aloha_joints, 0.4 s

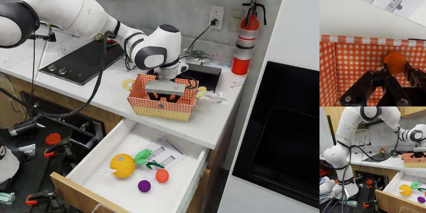R joints 2 32 18 -100 -9 129 -56, 622 204 216, -4 4 -100, -98 19 5, 31. Camera 555 -570 836, 5 78 -62, 100 -7 0
[0.026, 0.556, 0.312, -1.746, -0.162, 2.253, -0.985, 0.35]

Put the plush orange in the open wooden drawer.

[0.055, 0.536, 0.285, -1.773, -0.201, 2.289, -0.939, 0.00]
